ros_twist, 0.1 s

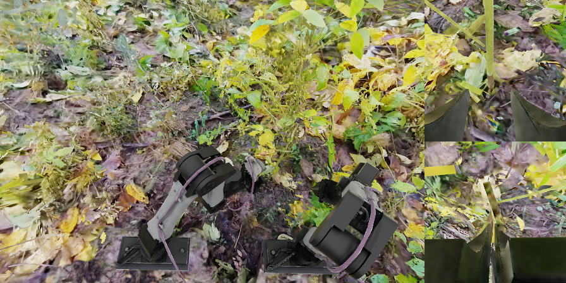R 212 -316 128, 38 -1 -92, -87 33 -36, 3. L 280 -135 101, 52 -83 -19, -85 -53 -1, 45. Camera -133 31 981, 54 3 -84, 2 -100 -2

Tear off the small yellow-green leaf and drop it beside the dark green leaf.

right_twist: {linear: {x: -0.012, y: -0.014, z: -0.038}, angular: {x: 0.04, y: 0.20, z: -0.03}}
right_gripper: {position: 0.001}
left_twist: {linear: {x: 0.000, y: 0.000, z: 0.000}, angular: {x: 0.00, y: 0.00, z: 0.00}}
left_gripper: {position: 0.045}
